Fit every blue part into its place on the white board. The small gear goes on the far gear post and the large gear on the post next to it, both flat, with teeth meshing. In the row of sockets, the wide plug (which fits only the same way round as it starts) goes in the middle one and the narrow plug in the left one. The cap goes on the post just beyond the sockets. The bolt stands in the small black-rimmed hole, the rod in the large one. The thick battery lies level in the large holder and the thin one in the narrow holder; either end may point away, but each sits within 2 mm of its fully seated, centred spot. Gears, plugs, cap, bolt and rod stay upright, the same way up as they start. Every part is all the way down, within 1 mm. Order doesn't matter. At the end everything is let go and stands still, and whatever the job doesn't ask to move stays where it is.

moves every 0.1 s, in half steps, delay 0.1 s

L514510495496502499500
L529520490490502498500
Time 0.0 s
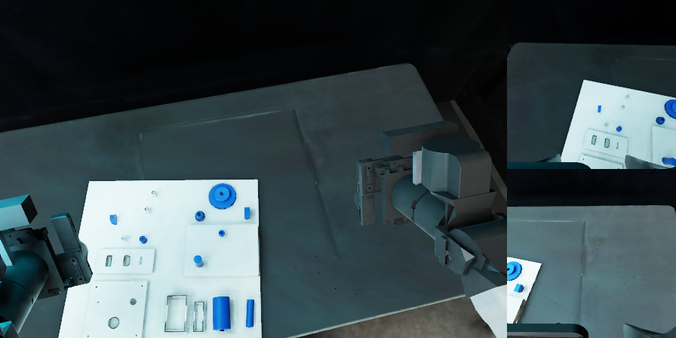C563 R554645314483569571598502521073 L430643290483566573597501522073

L549536483484504498500
L563552476476504496500
L557556474476502496500
L556566470472500496492
L559576467470500497492
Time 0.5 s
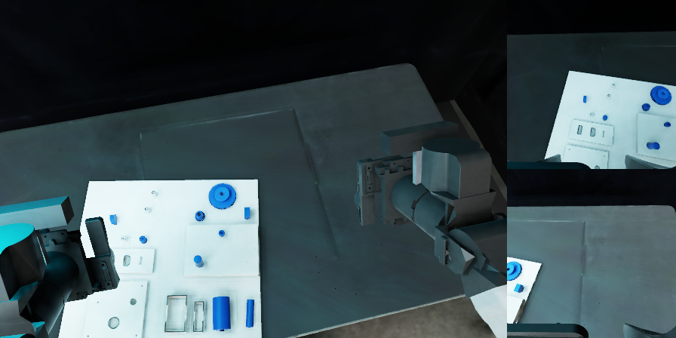C563 R554645314483569571598502521073 L441646288488571569599501517070

L564586464466500498500
L564590464464500498500
L564590464464500498495
L562586463464498498500
L564586462464500498500
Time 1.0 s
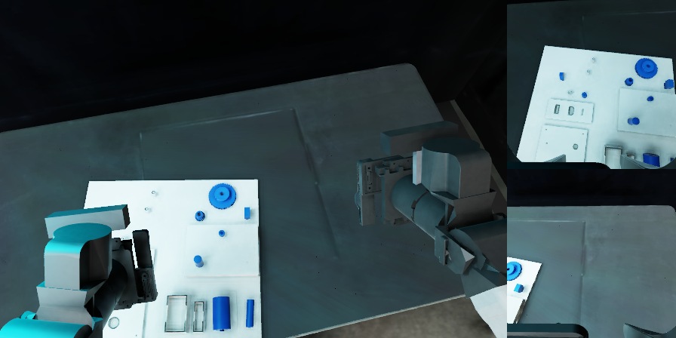C563 R554645314483569571598502521073 L455656284493581558599501511061

L564586462465500500500
L563584459465500500500
L562584457465500500494
L562582457465498500494
L562582457465500500500
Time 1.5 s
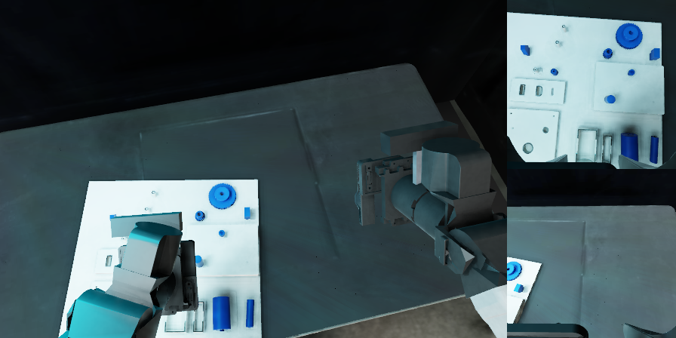C563 R554645314483569571598502521073 L470667279497590544600500506054

L560580457465500500500
L553572459469500501500
L546562462473500500500
L539552466478500499500
L530542470480498499500
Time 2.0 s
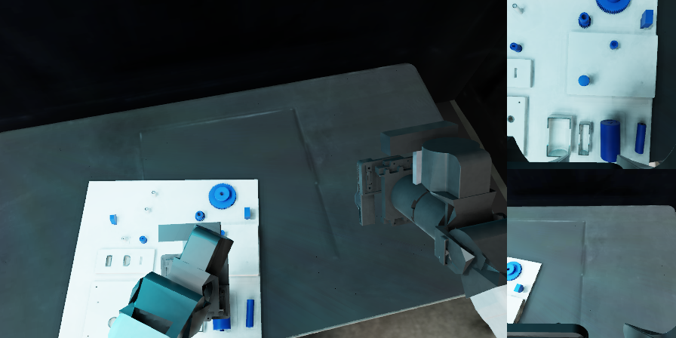C563 R554645314483569571598502521073 L481677275497595531600501504054

L525540473482498500500
L522536476484500500500
L520534478486500499500
L519532480488500499500
L519532482490500500500
